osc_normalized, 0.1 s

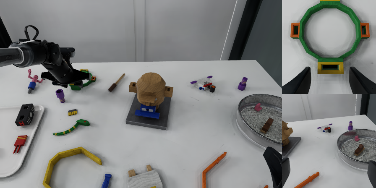R 176 -293 172, 97 1 -25, -3 -99 -13, 100. L 576 236 34, 49 -2 -87, -4 -100 0, 51. Camera -2 -21 470, 76 1 -65, 0 -100 -1

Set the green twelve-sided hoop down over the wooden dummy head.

[0.000, 0.000, 0.000, 0.000, 0.000, 0.000, -1.00, 0.011, -0.001, -0.014, 0.000, 0.000, 0.000, -0.02]
